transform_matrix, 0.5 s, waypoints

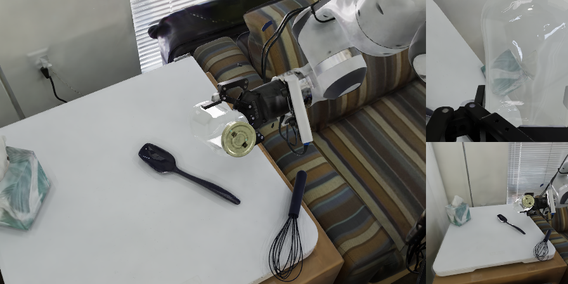R 672 -15 144, 56 83 -2, 50 -31 81, 85. Camera 381 515 929, 28 -52 -81, -88 -47 0
matrix: -0.667 0.497 0.555 0.672 0.459 -0.313 0.832 -0.015 0.588 0.809 -0.019 0.144; gripper: 0.085

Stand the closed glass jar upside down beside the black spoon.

matrix: -0.867 -0.223 0.445 0.685 0.433 0.104 0.895 0.043 -0.246 0.969 0.006 0.180; gripper: 0.044
